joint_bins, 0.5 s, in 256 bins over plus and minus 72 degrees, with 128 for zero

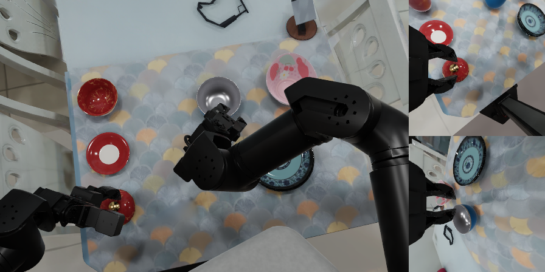R joints 86 -173 -49 -106 2 72 58, 468 -107 100, 41 -37 -83, 76 64 10, 29. L joints -48 76 -84 -118 -9 9 -49, 301 240 41, -1 -31 -95, -86 49 -15, 43. Camera 180 31 1091, 24 -5 -97, -20 -98 0

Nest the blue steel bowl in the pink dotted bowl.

136 129 130 142 130 119 122 83 121 141 135 115 137 127 117 209
